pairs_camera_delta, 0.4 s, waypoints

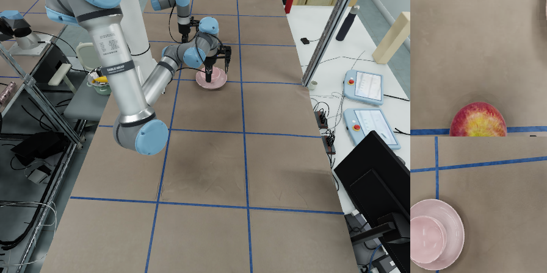R 20 -316 1169, 2 37 93, -6 93 -36, 87. L -125 -576 1497, 0 61 80, -5 80 -60, 87. Camera 1004, 0 -56 -83

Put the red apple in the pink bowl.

R: position x=+0 y=+0 z=+0 grip=+1 | L: position x=-20 y=-10 z=+8 rotation rx=+2.5 ry=+0.9 rz=+0.0 grip=+1
